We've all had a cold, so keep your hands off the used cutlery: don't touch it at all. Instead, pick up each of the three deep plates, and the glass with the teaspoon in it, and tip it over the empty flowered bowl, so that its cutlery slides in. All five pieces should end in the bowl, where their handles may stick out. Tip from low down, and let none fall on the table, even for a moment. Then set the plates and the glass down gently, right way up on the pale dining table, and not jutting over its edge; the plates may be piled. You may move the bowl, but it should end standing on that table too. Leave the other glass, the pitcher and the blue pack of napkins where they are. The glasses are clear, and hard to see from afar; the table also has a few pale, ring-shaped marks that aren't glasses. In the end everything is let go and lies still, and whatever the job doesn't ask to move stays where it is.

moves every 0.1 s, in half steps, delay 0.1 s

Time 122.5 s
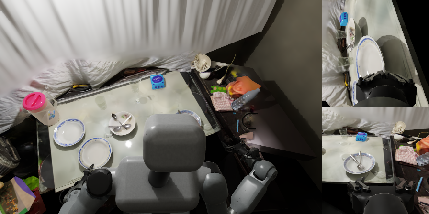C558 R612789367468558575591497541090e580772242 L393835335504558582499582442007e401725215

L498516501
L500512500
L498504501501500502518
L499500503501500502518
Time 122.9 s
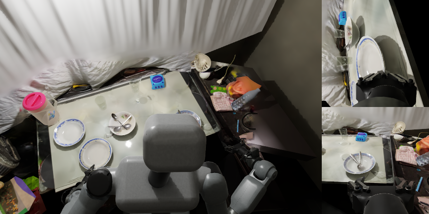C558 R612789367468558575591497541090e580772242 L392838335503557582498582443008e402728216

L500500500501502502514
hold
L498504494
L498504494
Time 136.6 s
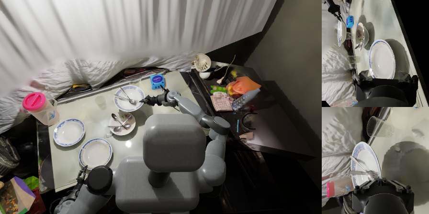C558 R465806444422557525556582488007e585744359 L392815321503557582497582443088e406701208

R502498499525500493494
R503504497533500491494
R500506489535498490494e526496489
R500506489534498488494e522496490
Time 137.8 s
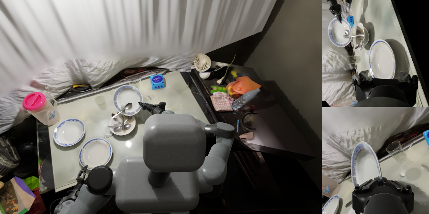C558 R464802441432539562571558541006e594746353 L392815321503557582497582443088e406701208

R493478468535498490494
R493480468535498490494
R494486470530500489494
R493488473526500491494
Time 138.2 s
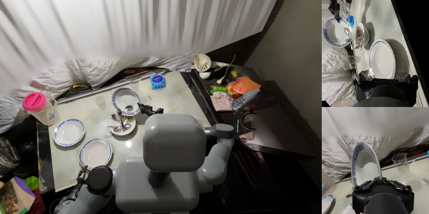C558 R463797436435528570574540553006e594747352 L392815321503557582497582443088e406701208

R491492480515498495494
R494500489
hold
hold
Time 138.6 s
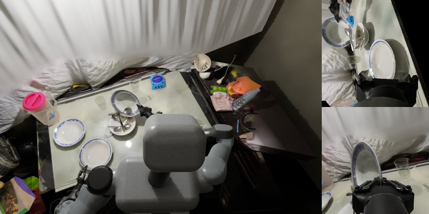C558 R462796433435524572575534557006e593747352 L392815321503557582497582443088e406701208

hold
hold
hold
hold
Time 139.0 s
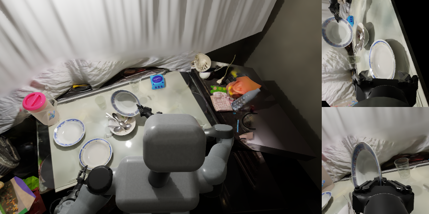C558 R462796433435523572575533557006e593747352 L392815321503557582497582443088e406701208

hold
R506502504497504503494e501504496
R522508514489512510494e505514485
R545518526476522521494e513528470
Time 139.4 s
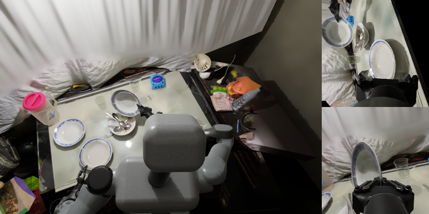C558 R463797434437524574576537553006e594749350 L392815321503557582497582443088e406701208

R575530539466532529494e522538454
R608544547459540535494e529546439
R633558546455546541494e533548425
R656572540453552546494e534548416
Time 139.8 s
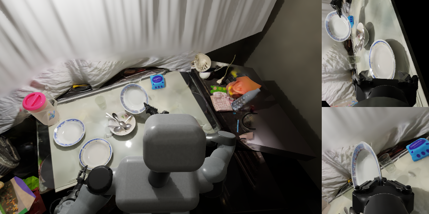C558 R478803441448530580574563524006e597756342 L392815321503557582497582443088e406701208

R674580532453556546494e535544411
R687586519456558543494e536536409
R690584505460558542494e534528410
R684580492465554540494e533520414
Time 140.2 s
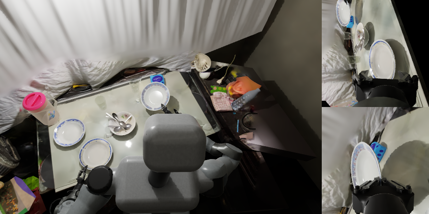C558 R512818446469544584547584474006e603764326 L392815321503557582497582443088e406701208

R669568485471548533494e530512422
R646556480477540525494e524506434
R610538480486530520494e518502449
R567522487493518511494e512500468
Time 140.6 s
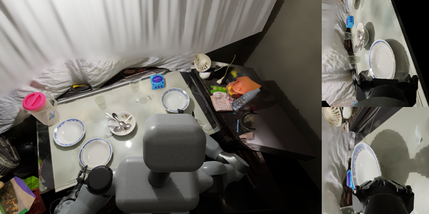C558 R542831444485555582515583446006e608766312 L392815321503557582497582443088e406701208

R530508494497506503494e506498487
R506500500
hold
hold
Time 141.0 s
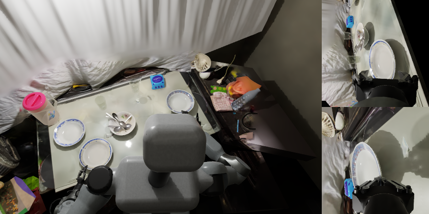C558 R548833442488557581509582444006e609767309 L392815321503557582497582443088e406701208

hold
hold
hold
hold
R500506500
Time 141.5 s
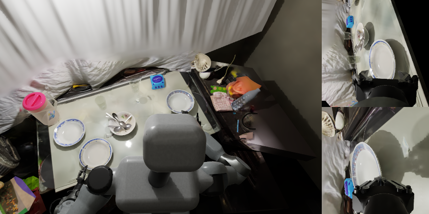C558 R548833442488557581509582444006e609766309 L392815321503557582497582443088e406701208

R500516500
R499524498
R495526498
R492522496
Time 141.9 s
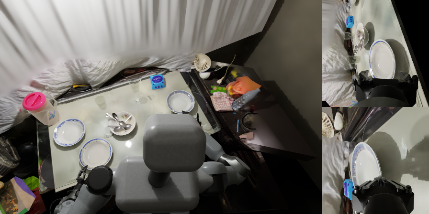C558 R549835443488557582509582444006e609767309 L392815321503557582497582443088e406701208

R492518496
R492510496500498500518
R494506496500498500518
R496506495498500501515
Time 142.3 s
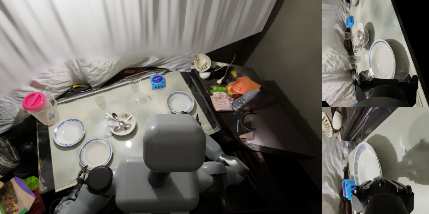C558 R549837443487556582509583445014e608768309 L392815321503557582497582443088e406701208

R495510493
R495510493
R495510491
R497510492
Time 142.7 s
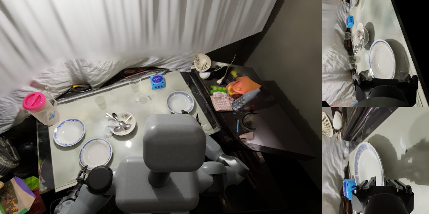C558 R549837443488556582509583445024e608768309 L392815321503557582497582443088e406701208

R499498479
R501486468
R508474457
R515468452
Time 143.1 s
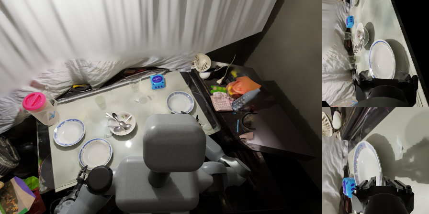C558 R548835439487557581509582444024e610767306 L392815321503557582497582443088e406701208

R513462453499500498540e528484460
R513456459499500498540e525484462
R508446469502500499540
R510444475502500499535
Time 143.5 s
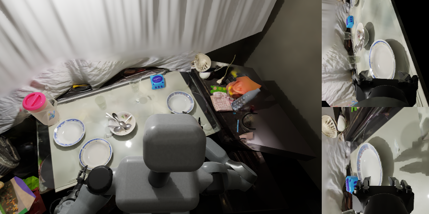C558 R549827431487557581509582444060e615763300 L392815321503557582497582443088e406701208

R508440487500500500524
R507438495500500500512
R505458502e504496494
R504480505e498504494
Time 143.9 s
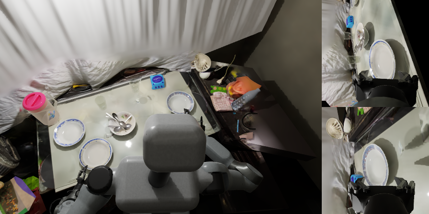C558 R550816428487557581509582444088e619759298 L392815321503557582497582443088e406701208

hold
hold
hold
hold
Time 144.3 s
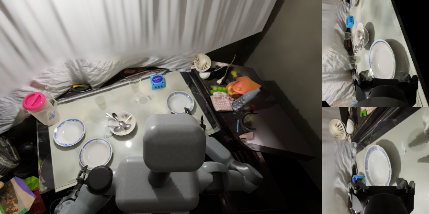C558 R551815428487556582509583444089e619760298 L392815321503557582497582443088e406701208

hold
hold
hold
hold
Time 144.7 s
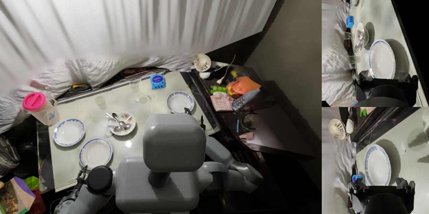C558 R550815428487556582509583444089e619760298 L392815321503557582497582443088e406701208

hold
hold
hold
hold
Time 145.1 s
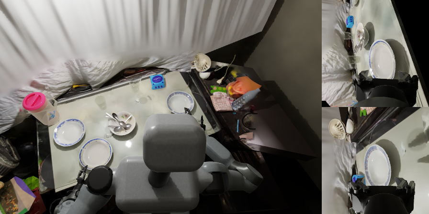C558 R550815428487556582509583444089e619760298 L392815321503557582497582443088e406701208

hold
hold
hold
hold
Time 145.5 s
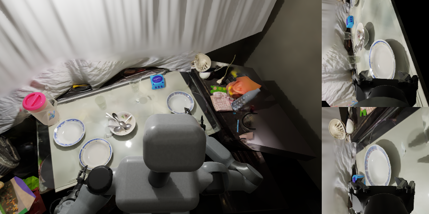C558 R550815428487556582509583444089e619760298 L392815321503557582497582443088e406701208

done
